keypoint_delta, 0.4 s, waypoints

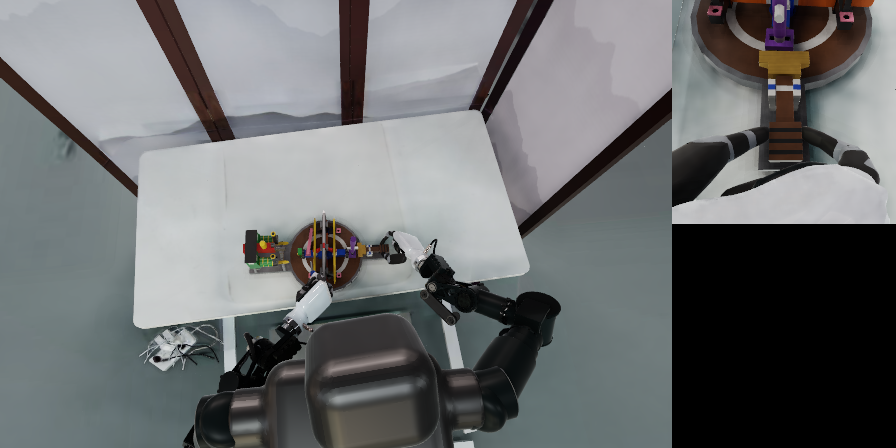R 121 1202 381, -73 68 -2, -5 -2 100, 23, tips -30 132 183, -35 171 192, -34 130 137, -57 133 135, -75 133 133. L -75 1115 261, -17 74 65, 98 4 21, 13, tips 46 133 179, 52 163 188, 48 129 136, 70 130 131, 89 132 128. Camera 1244, -1 93 36, 100 2 0

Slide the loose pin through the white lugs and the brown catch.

R500500500499499523501501477t500500500i500500500 L548501508505494505530496515t500500500i500500500r500500500
